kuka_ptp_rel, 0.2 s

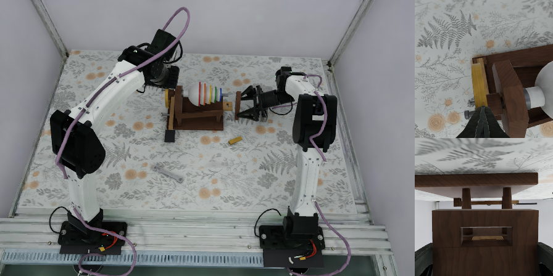R joints 0 135 103 -58 -63 90, 447 -153 76, 0 90 -44, -100 0 0, 72. L joints -29 112 112 -59 -11 -17, 441 99 217, 53 -8 -85, -16 -99 -1, 0. Camera -188 -18 956, 49 -2 -87, 1 -100 3

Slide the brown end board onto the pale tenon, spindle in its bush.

R: PTP_REL {A1 0.02, A2 0.08, A3 0.12, A4 -0.01, A5 0.00, A6 0.02}
R: GRIP(44.5)
